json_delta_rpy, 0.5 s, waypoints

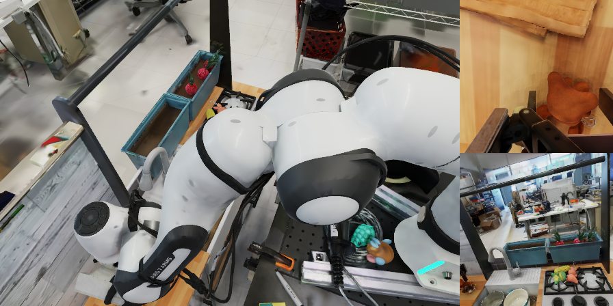R 618 287 138, -1 -1 -100, 99 17 -1, 69. Camera 286 422 1017, 25 -55 -80, -91 -41 0

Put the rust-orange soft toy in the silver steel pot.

{"arm": {"position": {"x": 1.6, "y": 0.7, "z": -1.2}, "rotation": {"roll": 0.3, "pitch": -0.5, "yaw": 0.0}, "grip": 0.32}}
